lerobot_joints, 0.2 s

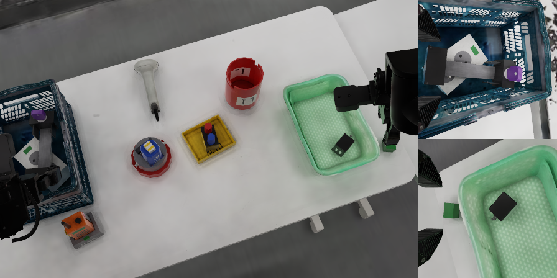R joints -98 -70 129 -86 -14 34 56, 382 -574 142, -9 -21 -97, 94 -34 -2, 56. L joints -33 42 -29 -96 81 63 40, 549 251 163, 55 -7 -83, -15 -99 -2, 74. Camera 129 -21 1166, 34 -12 -93, -34 -94 0
{"right_j1.pos": -98.1, "right_j2.pos": -70.1, "right_j3.pos": 129.4, "right_j4.pos": -86.4, "right_j5.pos": -14.0, "right_j6.pos": 34.4, "right_j7.pos": 55.5, "right_grip.pos": 55, "left_j1.pos": -32.9, "left_j2.pos": 42.3, "left_j3.pos": -29.2, "left_j4.pos": -95.9, "left_j5.pos": 81.3, "left_j6.pos": 63.1, "left_j7.pos": 39.6, "left_grip.pos": 72}

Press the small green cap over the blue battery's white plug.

{"right_j1.pos": -92.1, "right_j2.pos": -67.9, "right_j3.pos": 127.6, "right_j4.pos": -79.9, "right_j5.pos": -16.7, "right_j6.pos": 33.3, "right_j7.pos": 52.2, "right_grip.pos": 55, "left_j1.pos": -31.6, "left_j2.pos": 43.7, "left_j3.pos": -27.1, "left_j4.pos": -99.0, "left_j5.pos": 85.0, "left_j6.pos": 64.6, "left_j7.pos": 42.8, "left_grip.pos": 73}
